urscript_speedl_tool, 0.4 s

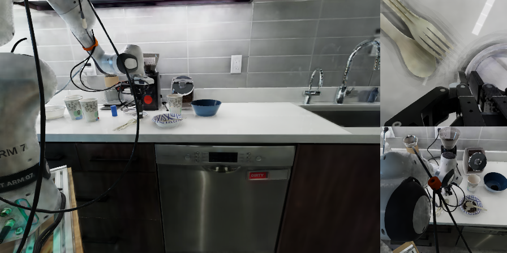R -271 282 952, 0 100 0, -33 0 94, 11. Camera 301, -1 34 94, 100 2 0

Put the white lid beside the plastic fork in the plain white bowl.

speedl(in_tool([0.000, -0.001, 0.000, 0.00, 0.01, 0.00]), a=5)
rq_move(255)
